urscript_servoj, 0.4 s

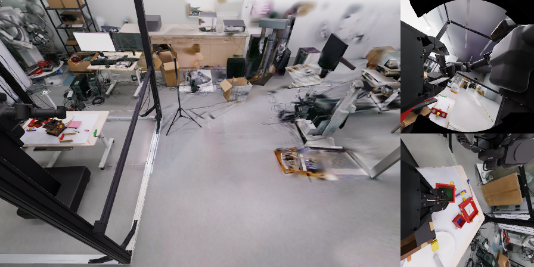R joints -50 -37 85 -110 -66 29 -12, 366 102 156, 26 71 -65, 88 -45 -15, 5. L joints -57 59 -95 -79 -64 -70 72, 264 143 319, -10 -96 25, -44 -18 -88, 75. Camera -1253 -1711 1713, 67 -1 -74, -2 -100 0
servoj([-0.8759, -0.6514, 1.4869, -1.9168, -1.1452, 0.5048, -0.2026]) # right
rq_move(243) # right
servoj([-1.0002, 1.0306, -1.6592, -1.3719, -1.1227, -1.2297, 1.2648]) # left
rq_move(78) # left

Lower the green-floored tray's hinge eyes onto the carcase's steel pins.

servoj([-0.9787, -0.4718, 1.4858, -1.8095, -1.2784, 0.7766, -0.3517]) # right
rq_move(255) # right
rq_move(77) # left
